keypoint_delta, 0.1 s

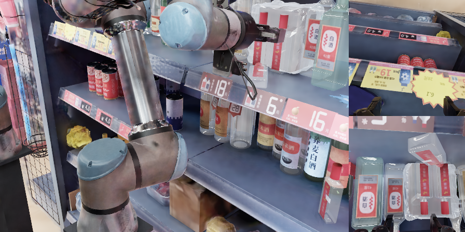R 208 166 844, 66 17 73, -74 -2 67, 54. L -416 217 1475, 35 87 36, -75 3 67, 88. Camera 947, 0 40 92, 100 0 0

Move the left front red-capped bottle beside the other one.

R510505504498525504458525517
